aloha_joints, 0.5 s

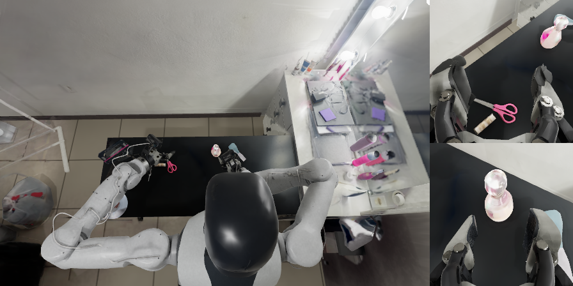R joints -174 59 135 -115 23 43 -35, 433 -15 112, 77 50 -40, 54 -84 -1, 57. L joints 5 1 9 -118 14 -11 -7, 441 270 232, 68 -57 -47, -64 -77 0, 70. Camera 67 42 1259, 36 -1 -93, -2 -100 0
[0.088, 0.023, 0.156, -2.064, 0.249, -0.198, -0.117, 0.58, -3.036, 1.022, 2.359, -2.015, 0.408, 0.753, -0.608, 0.48]

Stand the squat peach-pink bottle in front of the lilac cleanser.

[0.088, 0.023, 0.156, -2.064, 0.249, -0.198, -0.117, 0.59, -3.047, 1.152, 2.339, -1.961, 0.606, 0.795, -0.743, 0.49]
